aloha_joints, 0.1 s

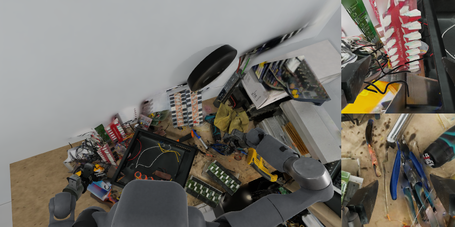R joints -128 -33 56 86 59 -6 -34, 488 -326 90, 16 33 -93, 95 -30 6, 70. L joints 114 -73 -71 -137 -20 32 36, 301 333 188, 78 -21 -59, -27 -96 -2, 88. Camera 0 -32 1351, 48 2 -88, 8 -100 2
[1.990, -1.268, -1.238, -2.389, -0.344, 0.554, 0.630, 1.00, -2.227, -0.583, 0.969, 1.502, 1.021, -0.107, -0.599, 0.79]

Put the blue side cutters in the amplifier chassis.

[1.990, -1.268, -1.238, -2.389, -0.344, 0.554, 0.630, 1.00, -2.242, -0.615, 0.976, 1.475, 1.014, -0.097, -0.611, 0.81]
